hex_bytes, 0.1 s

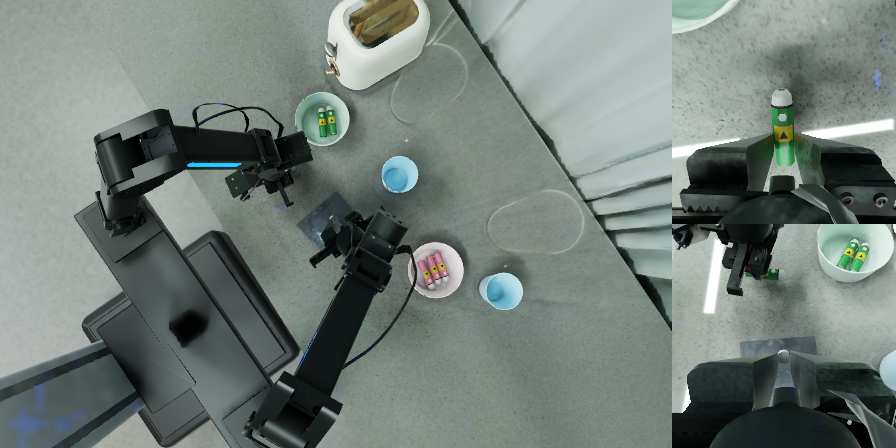R -4 990 70, -33 82 46, 82 1 58, 10. L -134 1104 182, -1 100 0, 41 0 -91, 18. Camera 1131, 0 100 6, 100 0 0

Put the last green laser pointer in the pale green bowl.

800800800800800800FFF82482C772784827621FFF
